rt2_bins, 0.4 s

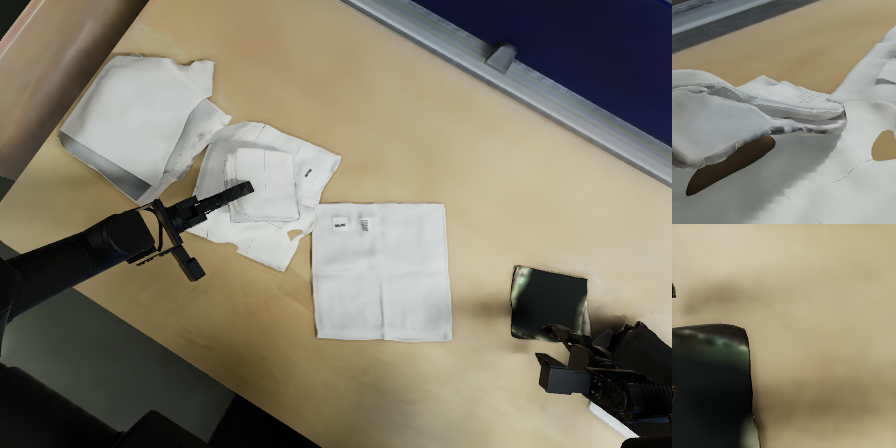R 415 -252 54, 9 24 -97, 90 39 18, 49. L 359 458 77, 80 -40 -45, -29 41 -87, 27. Camera 296 193 1015, 11 6 -99, 52 -86 0

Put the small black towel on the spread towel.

0 128 130 122 128 128 128 137 123 135 121 128 128 128 255
